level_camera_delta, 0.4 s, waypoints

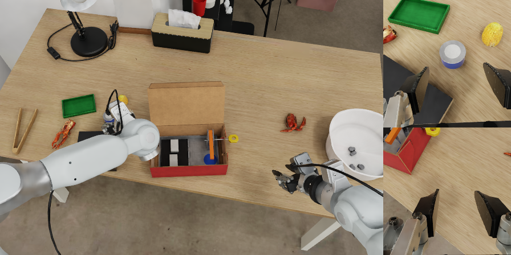R 251 896 359, -28 77 58, 91 1 42, 43. L -257 983 573, -42 71 56, 80 0 59, 62. Camera 1049, 0 88 48, 100 0 0

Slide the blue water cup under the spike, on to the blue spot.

R500500500500500500501 L474549535501497501501
